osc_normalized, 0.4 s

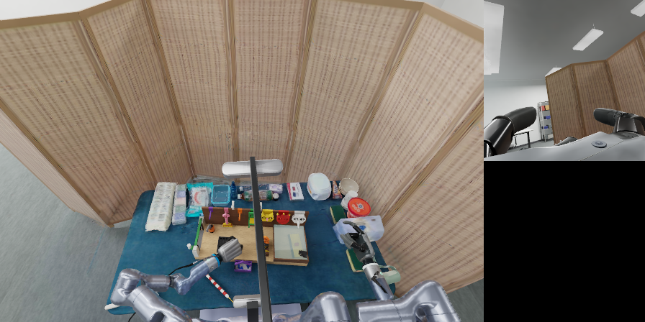R 316 -394 368, 49 69 54, 86 -48 -17, 62, tips -15 88 131, -23 143 135, -28 81 85, -45 82 78, -63 85 73. L 376 75 125, 50 2 -87, 28 -95 13, 38, tips -4 89 125, 14 126 148, 16 84 79, 34 90 74, 51 88 66. Camera -105 22 1252, 69 -2 -73, -5 -100 -2

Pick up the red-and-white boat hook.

[0.000, 0.000, 0.000, 0.000, 0.000, 0.000, -0.31, 0.000, 0.000, 0.000, 0.000, 0.000, 0.000, 0.000, 0.000, 0.000, 0.000, 0.000, 0.000, 0.000, 0.000, 0.000, -0.232, 0.155, -0.105, -0.001, 0.026, 0.192, 0.36, -0.002, 0.005, -0.008, 0.001, -0.010, -0.002, 0.000, 0.000, 0.000, 0.000, 0.000, 0.000, 0.000, 0.000, 0.000]
